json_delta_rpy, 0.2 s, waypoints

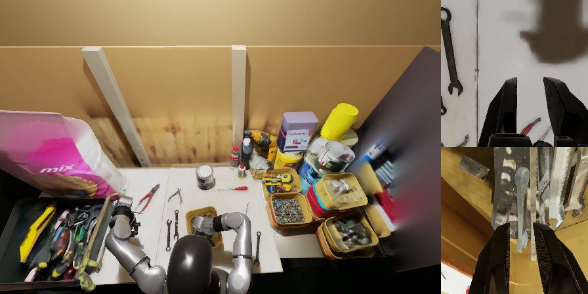R 253 2 69, 19 -7 -98, 30 95 -1, 18. L 206 336 132, -18 -4 -98, -18 98 -1, 21. Camera -50 -61 1051, 66 0 -75, 3 -100 2

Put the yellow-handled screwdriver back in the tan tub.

{"right": {"position": {"x": 1.5, "y": -1.9, "z": -0.8}, "rotation": {"roll": -0.1, "pitch": -0.7, "yaw": 0.2}, "grip": 0.23}, "left": {"position": {"x": 0.0, "y": 0.0, "z": 0.1}, "rotation": {"roll": 0.3, "pitch": -0.5, "yaw": -0.1}, "grip": 0.25}}
